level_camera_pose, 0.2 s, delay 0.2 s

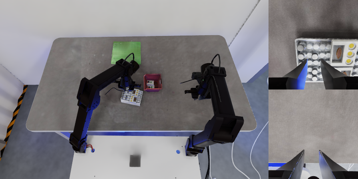R 329 819 399, 0 100 0, 100 0 -1, 24. L -64 913 508, 0 100 -1, 97 0 -22, 21. Camera 968, -2 87 49, 100 2 0
R582705350500600500600500499024 L484728377500600499597500478021

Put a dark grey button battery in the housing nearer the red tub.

R582705350500600500600500499023 L484731377500600499597500478020
